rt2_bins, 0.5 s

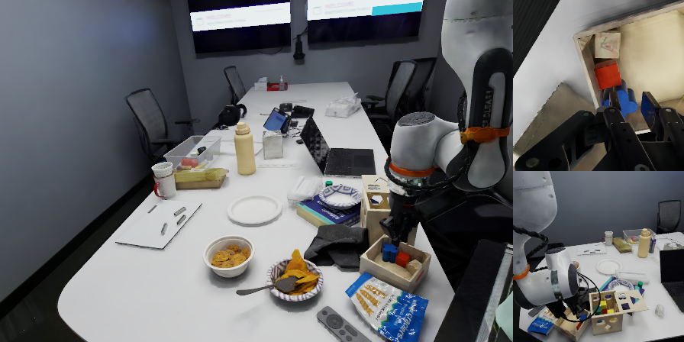R 291 -147 96, 1 -7 -100, 34 94 -7, 27. Camera 86 544 626, 67 -62 -42, -71 -70 -8

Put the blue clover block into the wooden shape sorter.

0 128 128 128 128 128 128 173
